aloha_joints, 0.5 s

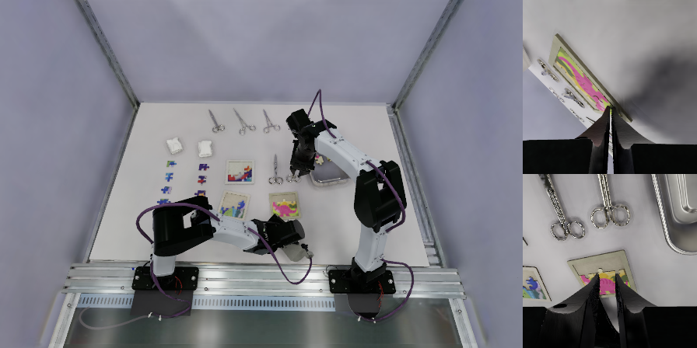R joints 27 109 90 -57 3 39, 342 -112 98, 25 7 -97, -19 -97 -12, 15. L joints -76 110 54 -2 -29 67, 205 -49 14, 59 -33 -74, -50 57 -65, 0. Camera -176 0 942, 52 1 -86, 2 -100 0
[-1.331, 1.913, 0.937, -0.031, -0.513, 1.172, 0.00, 0.472, 1.898, 1.577, -0.990, 0.056, 0.681, 0.17]

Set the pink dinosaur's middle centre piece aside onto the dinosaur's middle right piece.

[-1.333, 1.915, 0.932, -0.045, -0.499, 1.171, 0.00, 0.635, 2.021, 1.527, -0.955, 0.036, 0.542, 0.17]
